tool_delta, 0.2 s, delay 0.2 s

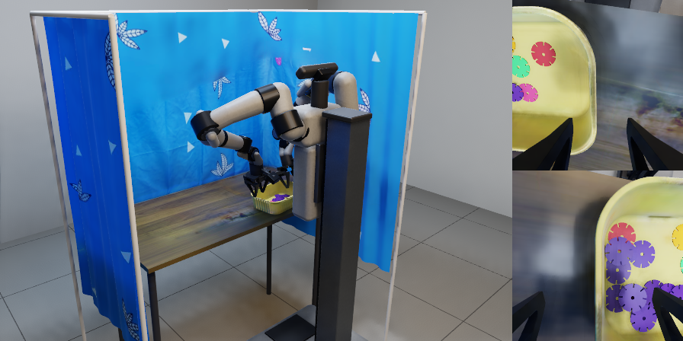R 169 766 1916, 24 91 -35, -64 -12 -76, 89. L 10 727 1727, 7 99 9, -67 12 -73, 45. Camera 824, 0 34 94, 100 0 0

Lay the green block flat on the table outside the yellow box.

R500500500500500500485 L500500500500500500501
